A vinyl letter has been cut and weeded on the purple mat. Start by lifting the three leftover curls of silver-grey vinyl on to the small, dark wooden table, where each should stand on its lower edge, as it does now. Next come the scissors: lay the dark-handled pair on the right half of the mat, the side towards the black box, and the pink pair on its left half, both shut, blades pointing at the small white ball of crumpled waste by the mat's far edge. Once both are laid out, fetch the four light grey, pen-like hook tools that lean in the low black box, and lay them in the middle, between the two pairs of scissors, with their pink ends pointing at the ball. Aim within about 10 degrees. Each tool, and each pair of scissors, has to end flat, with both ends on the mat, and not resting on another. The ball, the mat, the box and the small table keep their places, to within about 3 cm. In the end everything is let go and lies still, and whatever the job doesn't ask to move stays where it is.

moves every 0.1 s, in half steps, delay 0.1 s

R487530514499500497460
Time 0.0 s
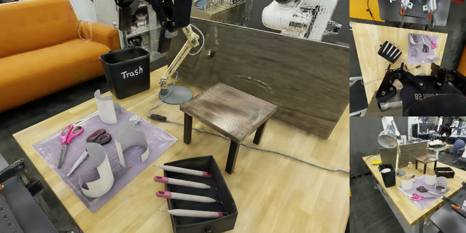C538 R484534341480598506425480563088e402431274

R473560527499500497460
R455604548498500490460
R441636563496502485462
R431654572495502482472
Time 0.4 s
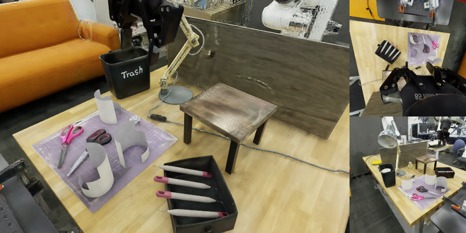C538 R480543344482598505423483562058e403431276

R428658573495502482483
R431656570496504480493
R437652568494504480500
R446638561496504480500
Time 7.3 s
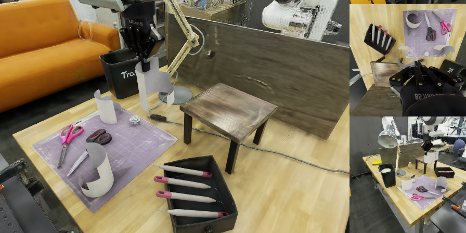C538 R483557373501600500426501568003e412435296

R678494568
R678510577499498506496
R676526581501498507496
R676536581501498507496
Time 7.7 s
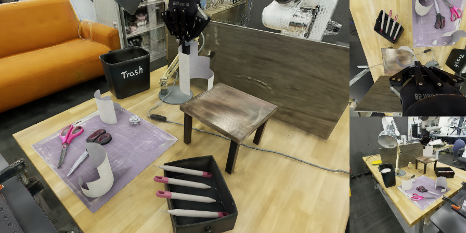C538 R508551379502600499428503569003e422442305

R657552575504498506496
R638566568504496506496
R594578555504494506496
R559584544505494504496
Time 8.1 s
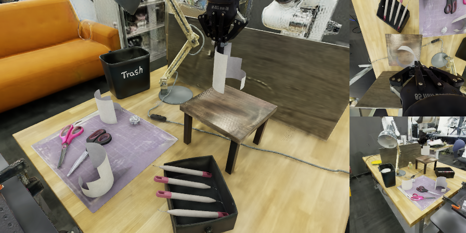C538 R529556386502600497429503571003e436455316

R531572534506494505496
R516554527508494506496
R514532524509494504496
R513518521510494502496
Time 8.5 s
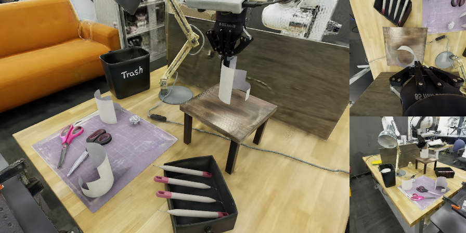C538 R533565388501600495429504570003e441463321

R509512519510494502496
R508510517510496502496
R508512517509496504496
R506514516509496504496
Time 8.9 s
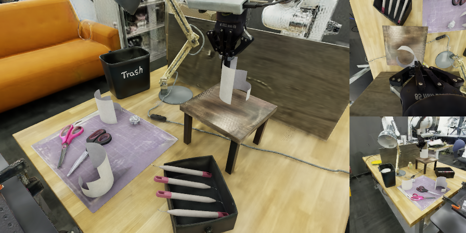C538 R534566389501600496429504570003e442464322

R507514514507496503496
R507512510506496501496
R505506509
R502502505
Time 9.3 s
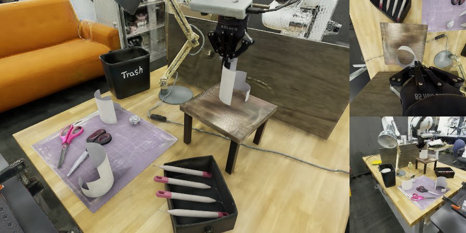C538 R535567390499600499427500569003e443465322

R500498504
hold
hold
hold
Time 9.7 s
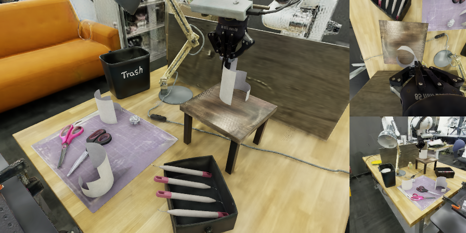C538 R535567391500600500427500568003e443466322

hold
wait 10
R499500497500502500520
R499498497500502500520
R497498497500502500519
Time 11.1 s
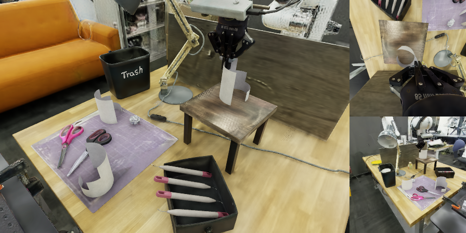C538 R535567391500600500427500568010e443466322

R497498497500502500508
R497478497
R497458497
R493442497
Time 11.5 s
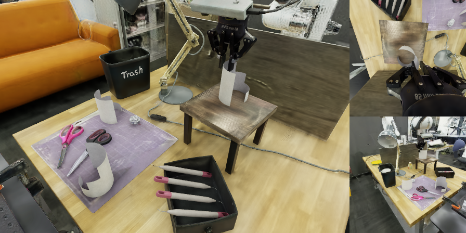C538 R535566391500600500427500568024e443465321

R486432498
R453446501496498505500
R423462505496496505500
R381490512494488504512
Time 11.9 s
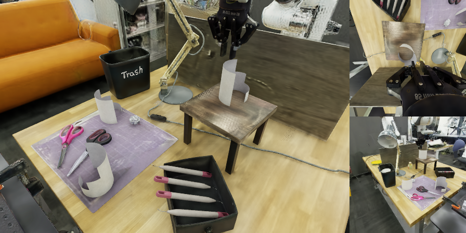C538 R534558392501600502427499568024e440461320

R348512516494482504512
R330528518496476500509
R324536516496472498500
R324542511496470498500
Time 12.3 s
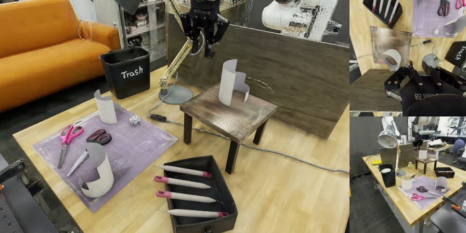C538 R514560398498600501420498561036e432454319

R328544508497468497500
R332546508497468497500
R336546510498466495500
R339548512498466495500
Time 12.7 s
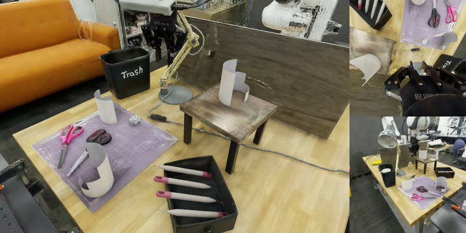C538 R487568402498600501412498547036e423448317

R343548513498466495500
R346550517500466496500
R348552517500468496500
R351552519500468496500
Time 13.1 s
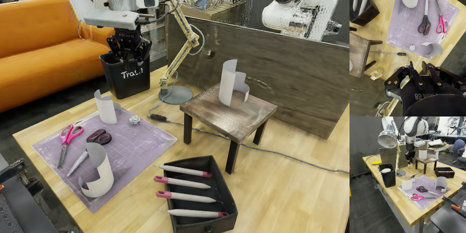C538 R462576406498600500405498531036e416446318

R355552521500470496500
R372548522500476496500
R387546522499482497500
R416540522499488497500
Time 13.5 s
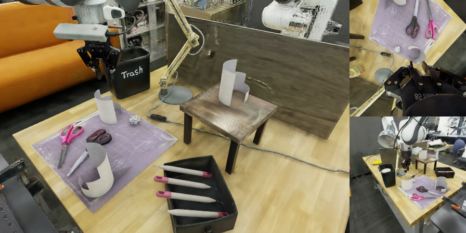C538 R438584408498600500401498516036e411446320

R436536522500494496500
R466526518
R487518514
R500510511
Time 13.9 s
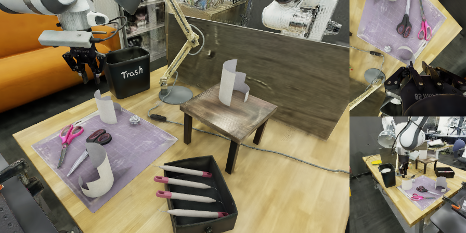C538 R427588410498600500401498512036e408447322

R507508510
R505506509
R503506508
R503504508
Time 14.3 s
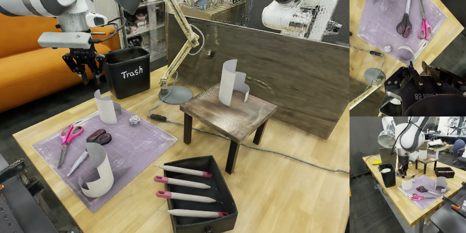C538 R428589410500600500401500512036e408447323

R503502508
R501500507
hold
hold
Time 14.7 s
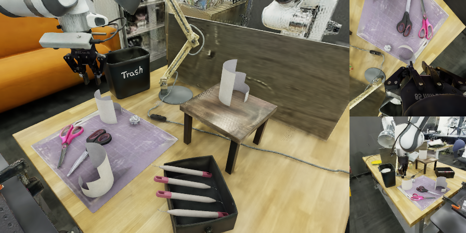C538 R428590411500600500401500513036e408448324

hold
hold
R499498497
R499498497
R499498497
R499498497
R499498497
R499498497
R499498497
R499498497
R499498497
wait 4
R499524502
R500552504500504500500
R500572504
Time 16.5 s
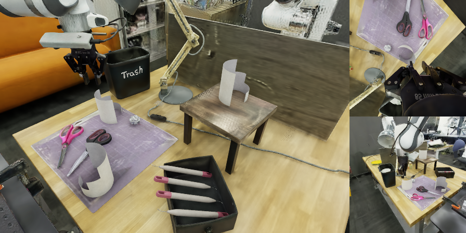C538 R428590411500600499401500513036e408449325

R501586507
R503580512
R506568516
R505544518
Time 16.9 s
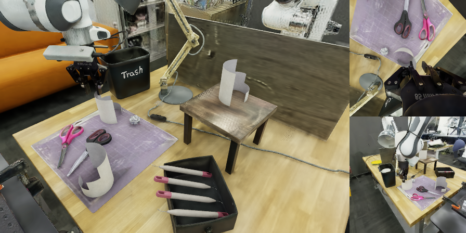C538 R427600410499600497401499514036e410453329

R507524518
R508512517
R507508514
R506508511505500498464
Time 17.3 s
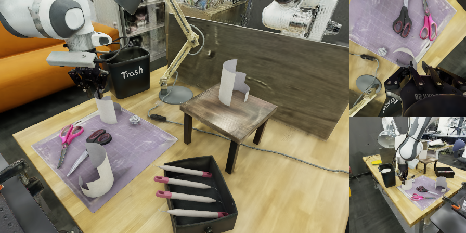C538 R427603411499600497401499514036e410455331

R506508511505500498464
R505508509503500497468
R505508504503500499478
R504504502501500498489
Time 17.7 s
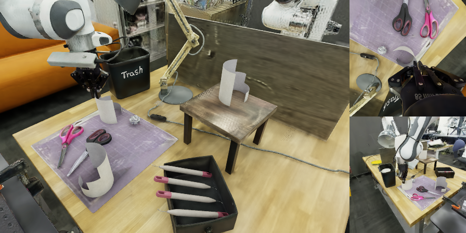C538 R428603412499600499401499514007e410456332

hold
R502484501
R500464500
R508424497
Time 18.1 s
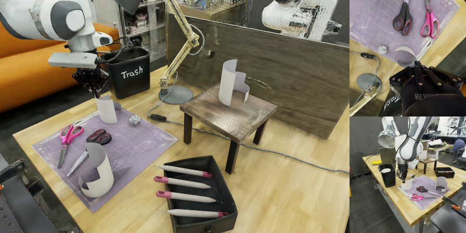C538 R428603412500600500401500514003e410455331

R514388489
R524370476497504501497
R532366464495506502497
R531386455495506502497
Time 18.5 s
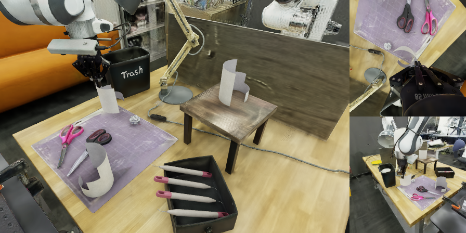C538 R432592415501600502401501515003e409451327

R526410450494506504497
R510444454496502505497
R496468461495500506497
R487484466495498506497
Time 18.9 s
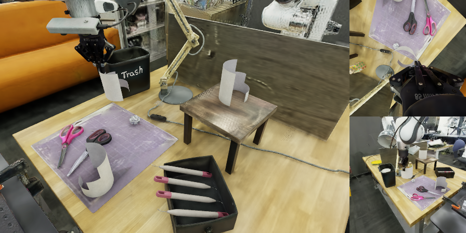C538 R437580413502600502402502519003e409445320

R485488469495498506497
R484488471495498506497
R485486474495498506497
R487486479498496505497
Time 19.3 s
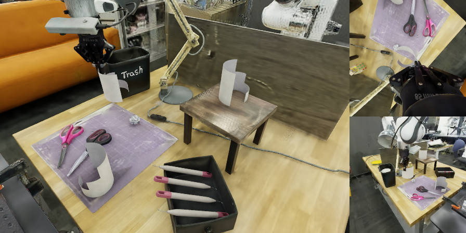C538 R437580411502600500402501520003e409445319

R491486485
R493492490
R495496496
hold
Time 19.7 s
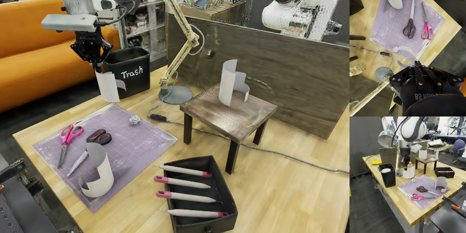C538 R436578408500600500402500518003e408443317

R501504503
R501504503
R502504505
R502504505
R502504505
R502504505
R502504505
R502504505
R502504505
R502504505
R502502505
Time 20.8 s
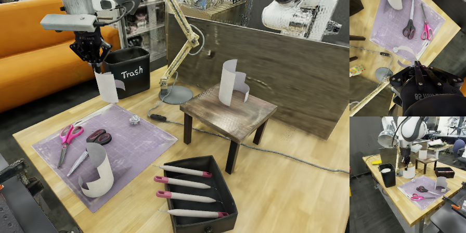C538 R435578408499600499402500518003e408443316

R502500505
R502500505
R502500505
hold
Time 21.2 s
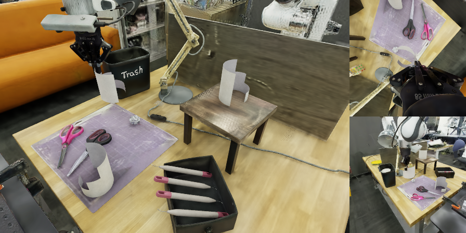C538 R436578408499600500402499518003e408443317

R515478496
R527456488500502500497
R560422470500506500497
R586394451498510499497
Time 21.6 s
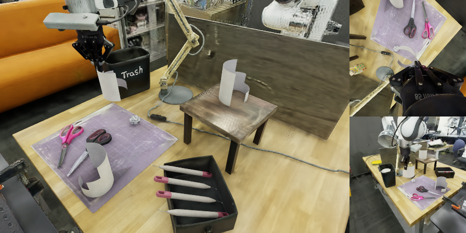C538 R438576409500600500402500518003e409443315

R608376434498514499497
R617370425497518501497
R618374421497520501497
R618382421499522502497
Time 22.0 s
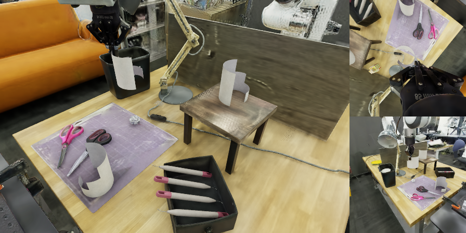C538 R456560402500600500403500526003e410439307

R620394422499522502497
R622402423498522504497
R626410425497522503497
R629416426497522503497
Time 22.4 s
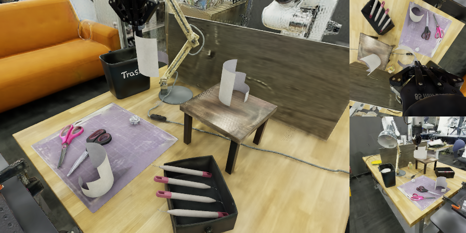C538 R477545391501600501407500537003e411436299

R634426426499522502497
R637436428499522502497
R645458427498522504497
R650478429497524503497
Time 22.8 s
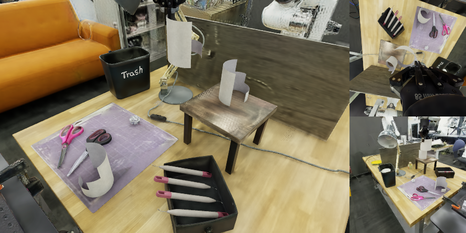C538 R498533379501600501412500548003e415436297

R649518435497522503497
R642550441497522503497
R619594455496520505497
R599624465495520502497
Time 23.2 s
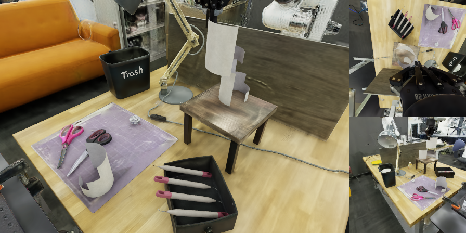C538 R520535368500600502419499558003e423440301

R571638483496516500497
R550640496498512499497
R530618502499508497497
R520594505500504496497
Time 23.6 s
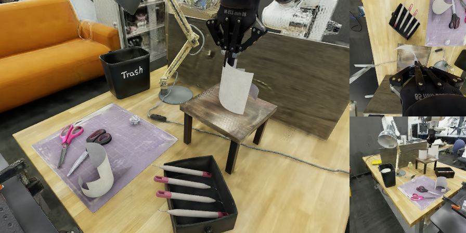C538 R530556364498600500424499565003e433448307

R514560504
R507536503
R504514502
hold
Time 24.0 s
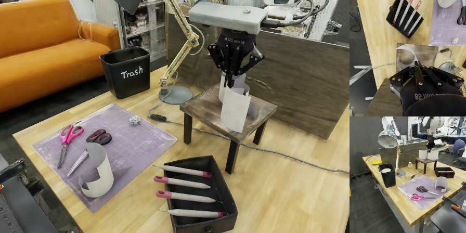C538 R532567364498600499424500566003e437452311

R502496501
R502494501
R500494500
R498496499
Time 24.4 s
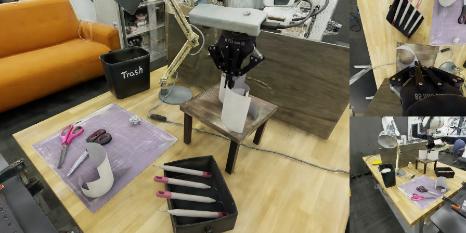C538 R532567364499600499424500566003e437452312

R496496498
R495496498
R495498498
R493498497
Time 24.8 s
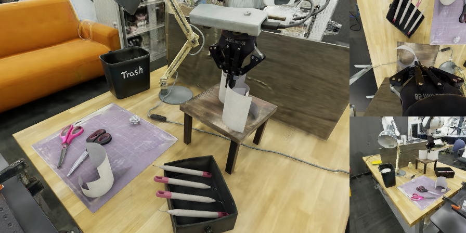C538 R533567365500600500425500566003e437452311

R495496498
R496496498
hold
hold
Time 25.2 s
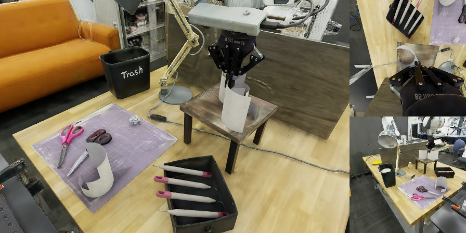C538 R532567364500600500425500566003e437452311

hold
hold
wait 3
R503502499500500500521
R503500499500500500521
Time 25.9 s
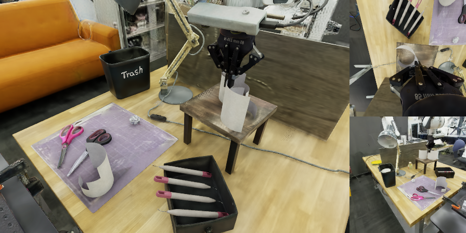C538 R532567364500600500424500566004e436452311

R503500499500500500519
R501500498500500500509
R500478500
R500456500
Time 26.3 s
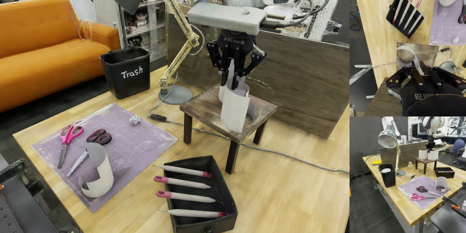C538 R532567364500600500425500566024e436451311

R491428500500502500500
R480408495499504502500
R442420487498514504512
R409440477496524505512
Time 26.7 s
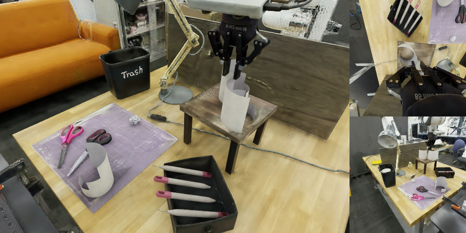C538 R532558365501600502425499566025e433448308

R362484465494542504509
R330516455494556504500
R314542450495566502500
R311556448496572498500
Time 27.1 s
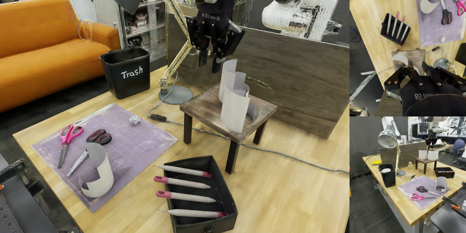C538 R515556363498600501440498580036e424441302

R316564446496574498500
R320566446497574497500
R326568449497574497500
R331570453500574496500
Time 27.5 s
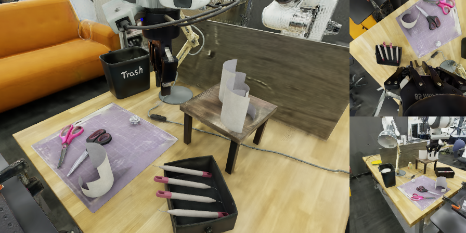C538 R488567357498600500472499596036e414435294

R334572459500572496500
R338574461500572496500
R355568466500562496500
R371562471500552496500
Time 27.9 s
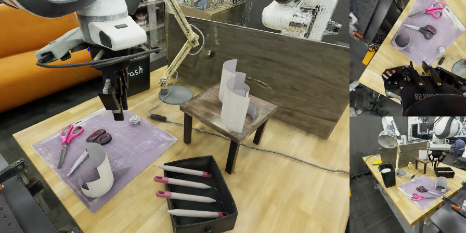C538 R463580351498600500508500600036e409433290

R401546477500534496500
R422536483499522497500
R455518493501512498500
R480506500501508498500
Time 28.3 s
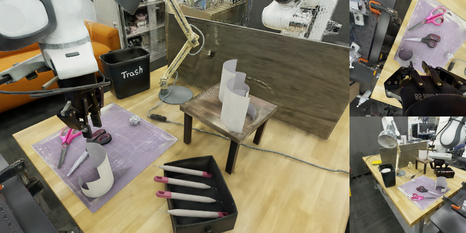C538 R447589347499600500525500597036e407433290

R494500504501506498500
R499496508
R499496508
R499496508
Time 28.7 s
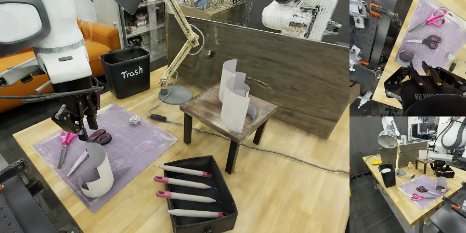C538 R445589347499600500526500596036e406433290

R499496506
R500496504
R503498503
R504498500
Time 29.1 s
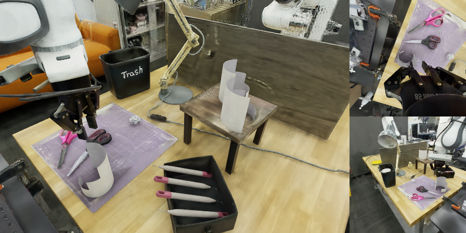C538 R444589347499600501528499596036e406433290

R504500500
R505500498
hold
hold
